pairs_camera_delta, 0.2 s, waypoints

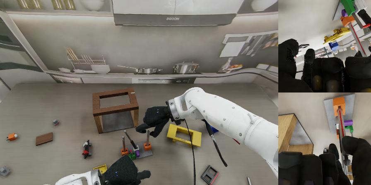R 35 168 652, -18 95 25, 87 27 -41, 15, tips -15 -136 175, -16 -164 175, -15 -132 119, 0 -126 108, 13 -127 98. L 13 311 579, 61 64 46, 64 -75 19, 20, tips -8 140 187, -8 170 181, -9 142 118, 2 139 106, 16 129 87. Camera 694, 1 -72 -69

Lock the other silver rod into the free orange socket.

R: position x=+0 y=+13 z=+2 rotation rx=+0.3 ry=+0.1 rz=-0.9 grip=+2 thumb thumb_x=+0 thumb_y=+0 thumb_z=+0 index index_x=+0 index_y=+0 index_z=+0 little little_x=+0 little_y=+0 little_z=+0 | L: position x=+0 y=-1 z=+0 rotation rx=+0.1 ry=+0.3 rz=+0.2 grip=+2 thumb thumb_x=+1 thumb_y=+1 thumb_z=+0 index index_x=+0 index_y=-1 index_z=+0
